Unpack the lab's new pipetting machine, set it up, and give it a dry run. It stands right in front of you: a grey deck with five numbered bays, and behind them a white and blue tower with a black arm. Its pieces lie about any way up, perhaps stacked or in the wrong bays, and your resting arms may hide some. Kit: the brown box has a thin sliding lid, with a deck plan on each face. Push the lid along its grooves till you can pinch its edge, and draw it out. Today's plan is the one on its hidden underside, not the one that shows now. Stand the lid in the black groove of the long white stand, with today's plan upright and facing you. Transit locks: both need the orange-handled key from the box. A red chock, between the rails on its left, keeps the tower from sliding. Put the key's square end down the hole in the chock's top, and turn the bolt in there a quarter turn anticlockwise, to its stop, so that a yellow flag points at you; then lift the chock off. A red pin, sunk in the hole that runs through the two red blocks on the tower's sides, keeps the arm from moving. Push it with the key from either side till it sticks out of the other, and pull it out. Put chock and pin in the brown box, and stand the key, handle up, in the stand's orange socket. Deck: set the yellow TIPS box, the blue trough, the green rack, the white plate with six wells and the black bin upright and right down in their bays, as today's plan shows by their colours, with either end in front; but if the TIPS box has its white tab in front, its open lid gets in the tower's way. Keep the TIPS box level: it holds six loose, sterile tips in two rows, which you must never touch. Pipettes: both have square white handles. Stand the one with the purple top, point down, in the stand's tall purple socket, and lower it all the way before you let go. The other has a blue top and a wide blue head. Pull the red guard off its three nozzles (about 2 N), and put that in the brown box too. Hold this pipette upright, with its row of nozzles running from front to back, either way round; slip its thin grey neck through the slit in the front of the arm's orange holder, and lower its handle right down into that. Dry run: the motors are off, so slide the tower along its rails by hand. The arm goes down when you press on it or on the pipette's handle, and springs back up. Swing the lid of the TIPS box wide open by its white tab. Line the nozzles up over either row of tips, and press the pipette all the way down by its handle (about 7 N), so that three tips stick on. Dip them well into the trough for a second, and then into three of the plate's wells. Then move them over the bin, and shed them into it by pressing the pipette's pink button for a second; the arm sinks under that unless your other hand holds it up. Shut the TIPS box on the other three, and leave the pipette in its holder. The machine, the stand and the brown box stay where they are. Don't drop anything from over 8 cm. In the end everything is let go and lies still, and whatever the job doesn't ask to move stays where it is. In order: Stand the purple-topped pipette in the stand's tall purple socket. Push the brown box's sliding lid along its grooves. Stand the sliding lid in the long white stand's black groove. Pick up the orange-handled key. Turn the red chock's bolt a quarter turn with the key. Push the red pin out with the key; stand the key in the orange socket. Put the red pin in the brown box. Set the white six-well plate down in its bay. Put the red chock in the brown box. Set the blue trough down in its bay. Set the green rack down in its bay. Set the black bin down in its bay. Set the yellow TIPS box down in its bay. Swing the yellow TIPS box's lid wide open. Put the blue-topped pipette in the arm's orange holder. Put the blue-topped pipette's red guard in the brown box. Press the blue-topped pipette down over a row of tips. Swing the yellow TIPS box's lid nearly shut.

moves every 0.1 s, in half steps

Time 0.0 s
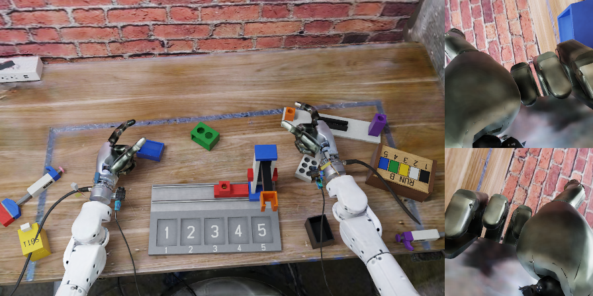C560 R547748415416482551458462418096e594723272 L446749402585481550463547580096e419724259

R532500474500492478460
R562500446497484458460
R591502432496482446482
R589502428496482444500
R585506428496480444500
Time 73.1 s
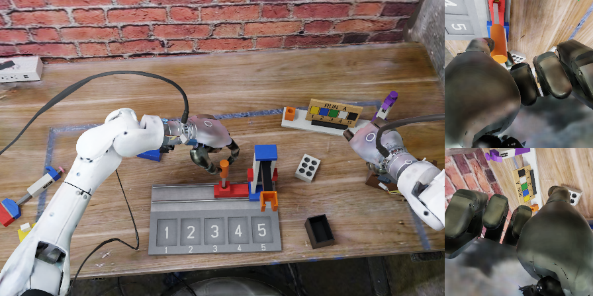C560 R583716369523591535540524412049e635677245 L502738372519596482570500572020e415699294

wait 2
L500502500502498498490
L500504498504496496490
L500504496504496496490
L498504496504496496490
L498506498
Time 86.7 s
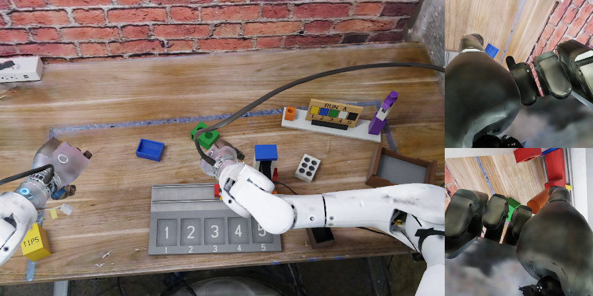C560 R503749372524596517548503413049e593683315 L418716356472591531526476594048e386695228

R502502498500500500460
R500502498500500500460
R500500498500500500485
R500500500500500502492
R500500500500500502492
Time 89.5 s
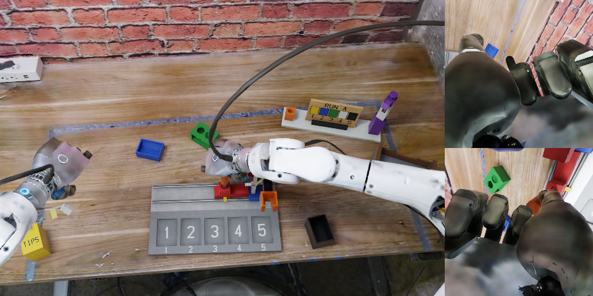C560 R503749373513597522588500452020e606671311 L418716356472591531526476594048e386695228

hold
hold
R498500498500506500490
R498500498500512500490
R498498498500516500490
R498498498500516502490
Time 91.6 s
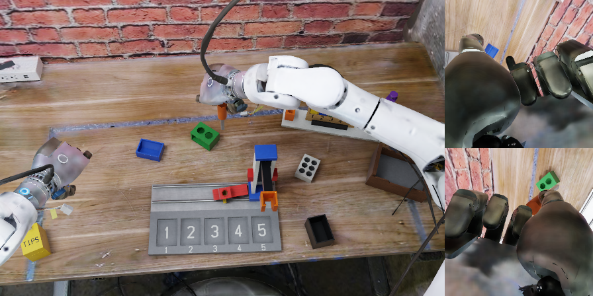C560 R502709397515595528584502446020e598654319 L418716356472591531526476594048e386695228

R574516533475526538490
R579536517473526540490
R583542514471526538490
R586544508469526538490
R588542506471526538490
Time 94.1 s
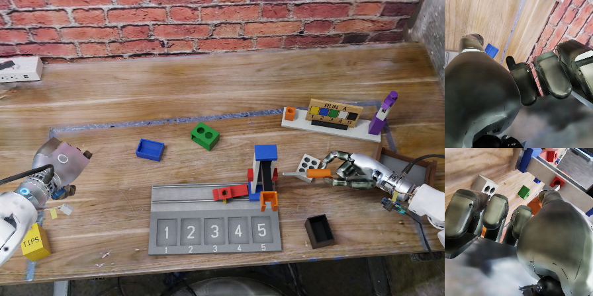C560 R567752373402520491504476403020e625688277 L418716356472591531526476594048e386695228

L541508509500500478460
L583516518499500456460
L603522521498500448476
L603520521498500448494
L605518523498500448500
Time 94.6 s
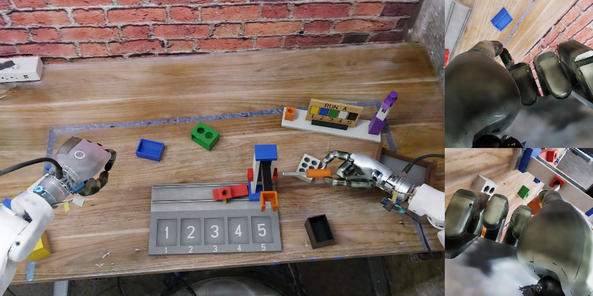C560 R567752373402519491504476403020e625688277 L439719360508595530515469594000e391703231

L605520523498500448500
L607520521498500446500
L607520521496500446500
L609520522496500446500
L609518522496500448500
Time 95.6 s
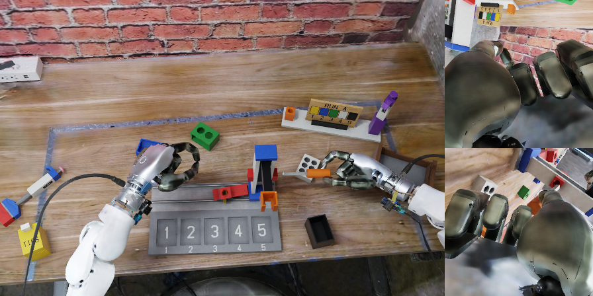C560 R567752373402519491504476403020e625688277 L487728370579555527486473595000e421728237

L613518520496502448500e578528529
L609518520495502450500e574520535
L605518519497500454500
L583512512498502472500
L562504504499502486500
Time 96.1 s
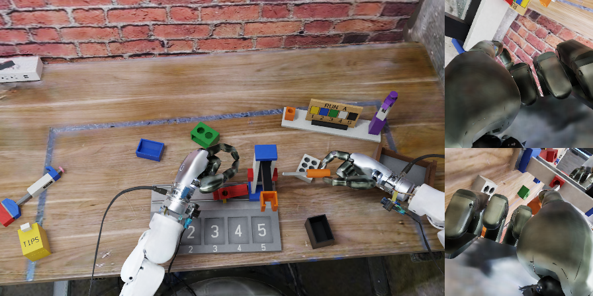C560 R567752373402519491504476403020e625688277 L511733374594522526477484596000e439733244

L542492505
L540494503
L532496502
L526496502
L516496501
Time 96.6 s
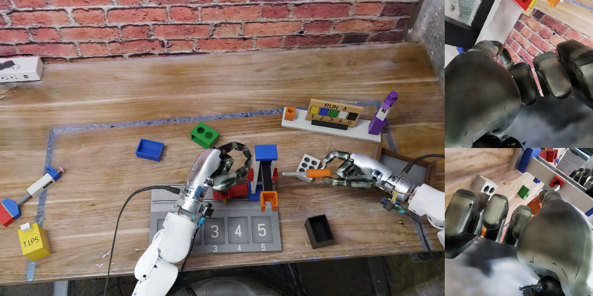C560 R567752373402519491504476403020e625688277 L519732375594519526477484596000e443734246

L508496501
L502498500
L502498500
L502498500
L504498500
L504498500
L504496500
L502496500
L502496500
L502496500
L502496500
L502496500
L502496500
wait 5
R496500500498502494490
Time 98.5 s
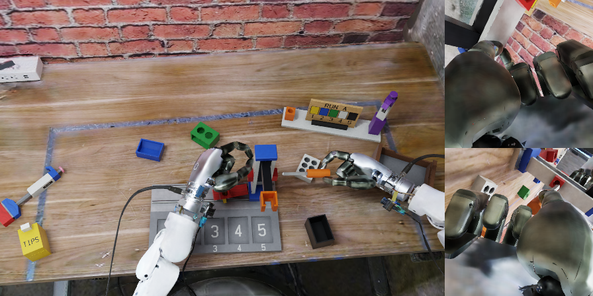C560 R567752373402520491504475403020e626688277 L520732375595519526477483596000e443734246

R492498499497504490490
R492494499497502492490
R492494501498502494490
R490498501
R490496499
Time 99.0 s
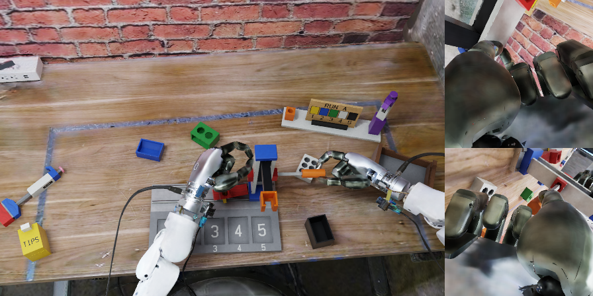C560 R564752373403525492501473404020e628683275 L520732375595519526477483596000e443734246

R490498499
R490500499
R490502501
R490502501
R490500501
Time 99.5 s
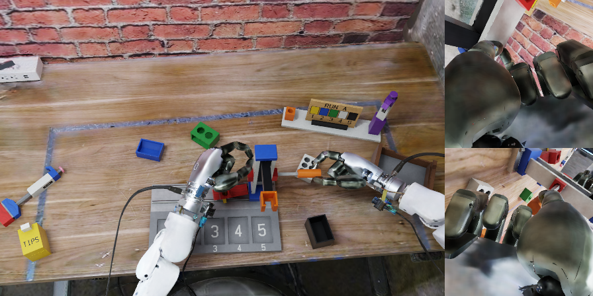C560 R561752373403525492501473404020e628683275 L520732375595519526477483596000e443734246

R486500499
R486500499
R488500499
R490500501
R490500501
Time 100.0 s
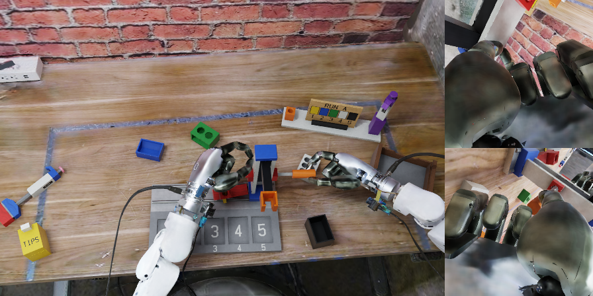C560 R558752372403525492501473404020e628683275 L520732375595519526477483596000e443734246

R490500501
R488500499
R488500501
R488500499
R488500501
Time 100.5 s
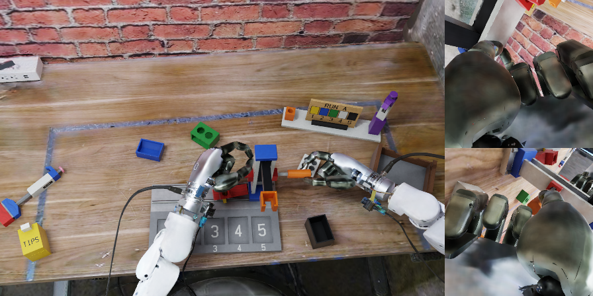C560 R554752372403525492501473404020e628683275 L520732375595519526477483596000e443734246

R486500501
R488500501
R494500500e498508494
Re501508492
hold
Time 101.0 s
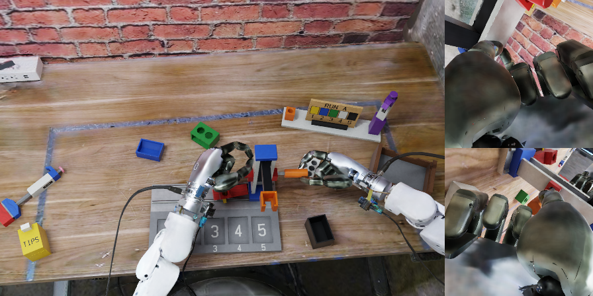C560 R553752373403525493501474404020e628683275 L520732375595519526477483596000e443734246

hold
hold
hold
R520502499 L476500500500500500540
R540500501498498498490 L452500499500500502540
R556502504 L430498495501500512540
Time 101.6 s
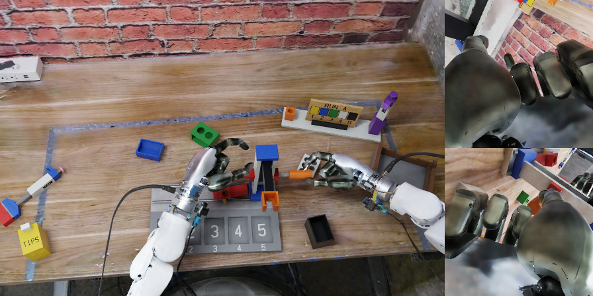C560 R557752372404525491502472404020e628684275 L515731375594521526478483596040e440733245

R558500506 L424498493503500520524
R558500504500500496490 L417490488502498530514
R556500504 L413488486501498538500
R536498504 L411484482503500540500
R516500505 L411484484503500540500
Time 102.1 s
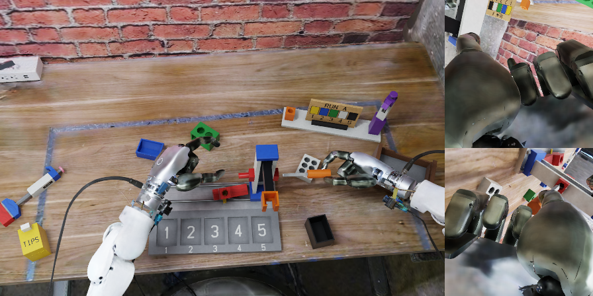C560 R568752373404527491501472404020e628683275 L496729372585546525484476596058e425730240

R524480534509492481490 L411486484503498542500
R546460563519484463490 L411484484503498542500
R559432598525484458490 L413484482503500540500
R555430602527484458490 L413484484503500540500
R537438597525482458490 L413484484503500542500e427450489
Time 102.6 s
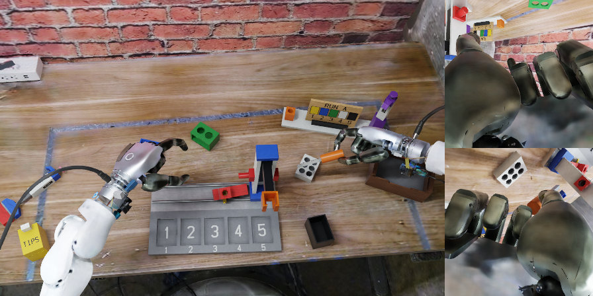C560 R578747386421559482510483402020e626679284 L475726367563573527494470595058e409721236

R525444596525482458490 L413484484503500542500e431446489
R509448595525482458490e468488562 L415484482503500542500
R500452592525482460490e466486562 L415484484503500542500
R484456589525482462490 L415484484503500542500
R476464585525480460490 L415484482503500542500
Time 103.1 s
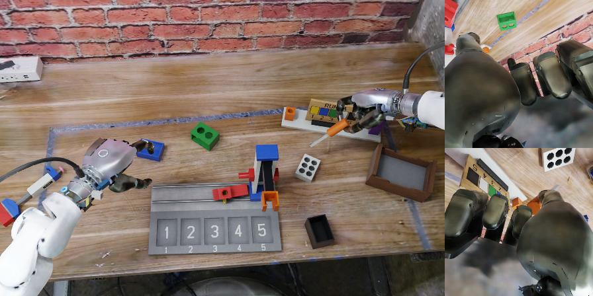C560 R582741406455588485522495403020e618675299 L455722363533590528506468595058e395709233

R464468584525480460490 L417484482503502542500
R458474581523480459490 L417484482503502542500
R444482578523480457490 L417484482503500542500
R437490576523478457490 L419484482501500540500
R419498571521478459490 L419486482501500540500
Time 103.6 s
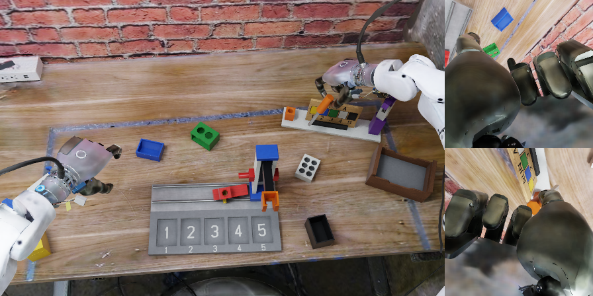C560 R573740424495600499538501408020e606670311 L435719359499595530518471594058e388698230

R409506570521478459490 L417484484503500542500
R399512569521478457490 L419484480501502542500
R395516565519478457490 L421484481501502540500
R427508539512486475490 L451490489502500524500
R463500511504494494490 L482498495499500508500
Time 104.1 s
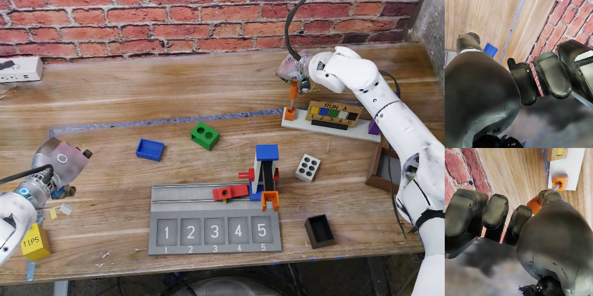C560 R554743437524596514552500415020e589669321 L418716356472591532526475593058e385692227

R504496504
R508498503
R504500502
R504500502
R504500502
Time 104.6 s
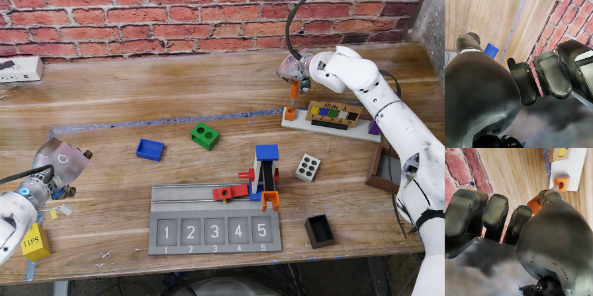C560 R554743438525596515552500414020e589668321 L418716356472591531526476593058e385691227

hold
hold
hold
R502502498500496502490
R504506496498494506490
R508510499
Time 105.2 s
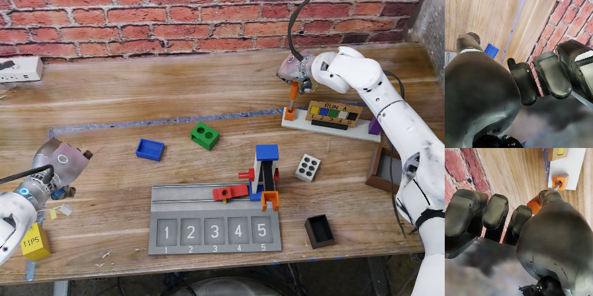C560 R554743437522596515554501416020e589668321 L418716356472591531526476593058e385691227

R508512501
R498508500
R498512498
R500516500
R502514500
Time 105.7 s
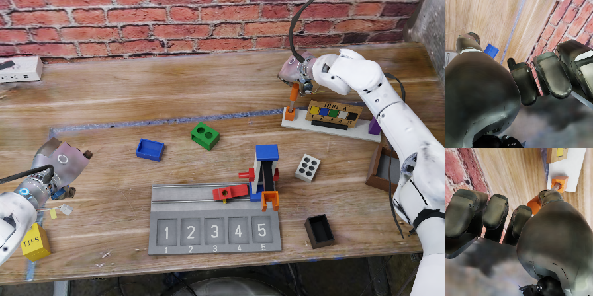C560 R555746438522597515554501416020e588669322 L418716356472591531526476593058e385691227

R502512498
R500514500
R500512500
R502512498
R502514500
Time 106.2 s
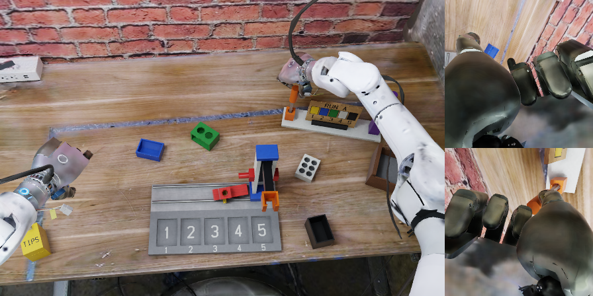C560 R555748438522597515554501416020e587670322 L418716356472591531526476593058e385691227

R502512500
R500514498
R500514498
R502512498
R502512500
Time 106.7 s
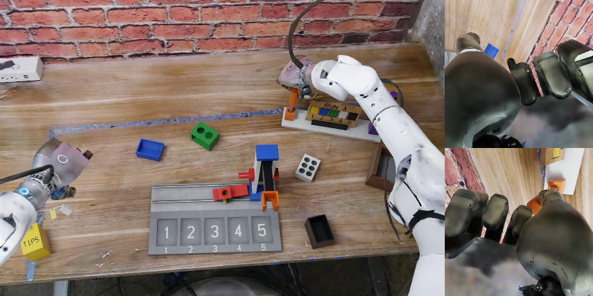C560 R555751438522597515554501416020e586671322 L418716356472591531526476593058e385691227

R500514500
R500512500
R500514498
R502514500
R502512498
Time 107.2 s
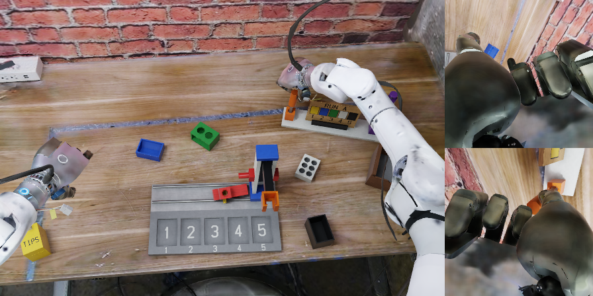C560 R555753438522597515554501416020e585672322 L418716356472591531526476593058e385691227

R500506498
hold
hold
hold
R502502500500500500534
R502502500500500500534
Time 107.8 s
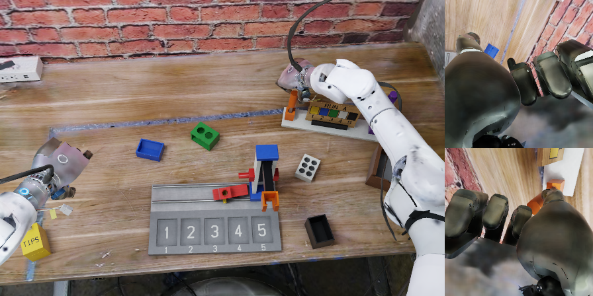C560 R555754438522597515554501416028e585672322 L418716356472591531526476593058e385691227

R502502500500500500522
hold
hold
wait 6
R500478500
R500456500
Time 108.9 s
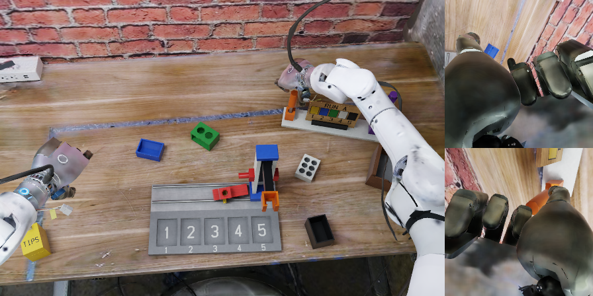C560 R555754437522597514554500416049e585672322 L418716356472591531526476593058e385691227

R500436504
R502432506
R502456504
R502480504
R504496500
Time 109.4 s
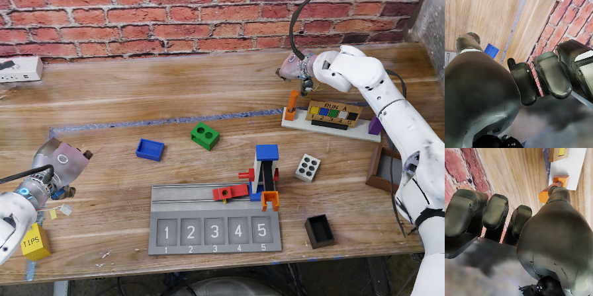C560 R555743438522596515554501416049e587667322 L418716356472591531526476593058e385691227

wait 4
R455492487486502505493
R409488476471506510493
R378486464469508510500
R379490452470510506500
R398506433470512498500
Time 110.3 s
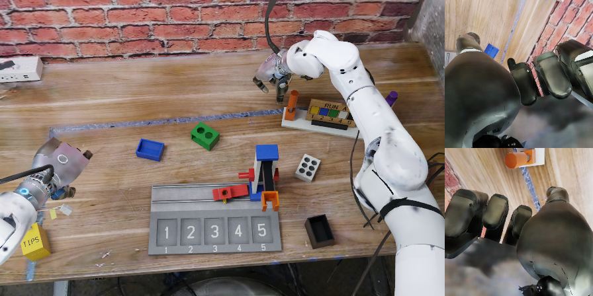C560 R536742428517598489547482414044e570664326 L418716356472591531526476593058e385691227

R409512420470514492500
R416510410473512490500
R424508405473512490500
R429500399473512488500
R435496395473514486500
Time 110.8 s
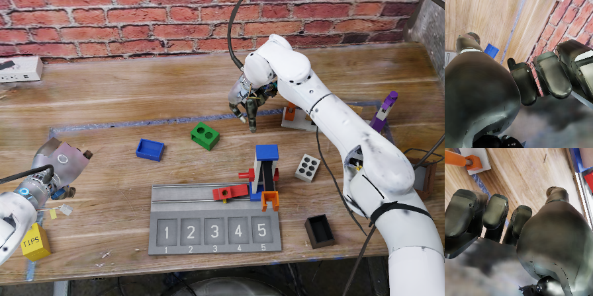C560 R520744407523590464534458416044e567668326 L418716356472591531526476593058e385691227

R447494392471518482500
R458494387470522476500
R472494386470528470500
R495488393475528462500
R521486453492516469500
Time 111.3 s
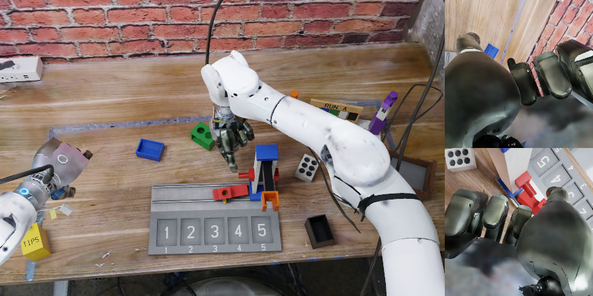C560 R509743375525570433506430429044e557659327 L418716356472591531526476593058e385691227

R526488504505502482500
R509494511504500496500
hold
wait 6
R502512496
R505522492
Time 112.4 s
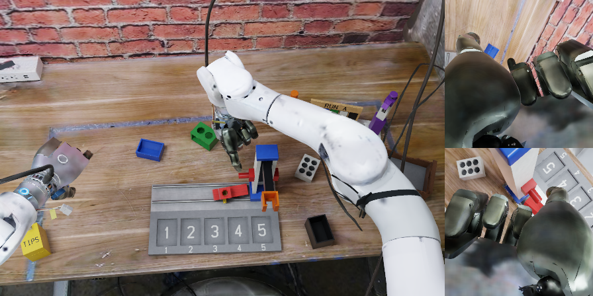C560 R512743375530569435500431427044e556656327 L418716356472591531526476593058e385691227

R507536486
R509542485e504496500
R509542483e502492500
R519534491502500494500
R509518493
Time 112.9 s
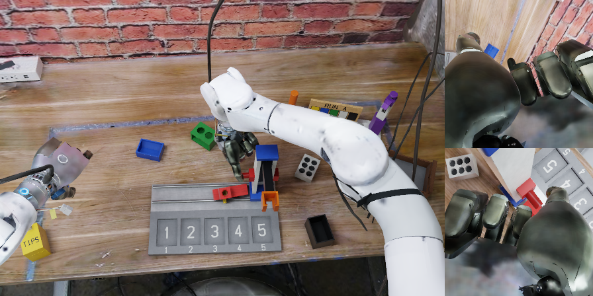C560 R513751372530569435499431427044e557656327 L418716356472591531526476593058e385691227

R502508494
hold
hold
R500502498500500500460
R500502498500500500460
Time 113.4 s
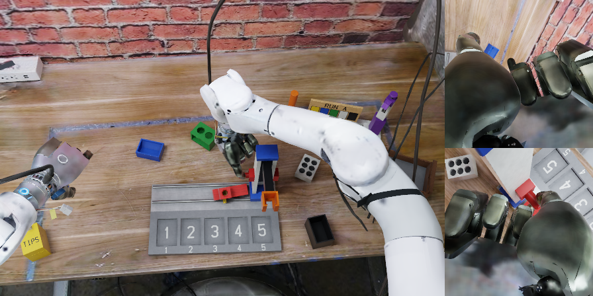C560 R514752372530569434499431427012e557656327 L418716356472591531526476593058e385691227

R502502498500500500490
R502502500500500500492
R502502500500500500492
R502502500500500500492
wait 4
R496500500
R490500501
R476500500
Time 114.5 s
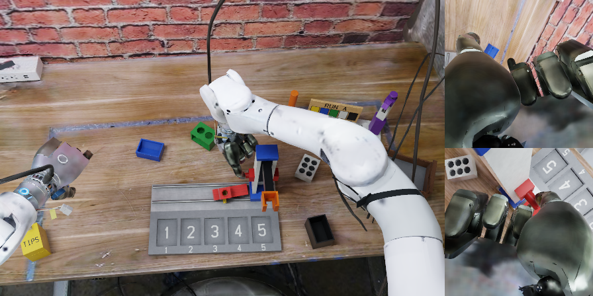C560 R513752372530569434499431427011e557656327 L418716356472591531526476593058e385691227

R464498500
R458498499e452492493
R456500499e449492490
R462500499
R462500499
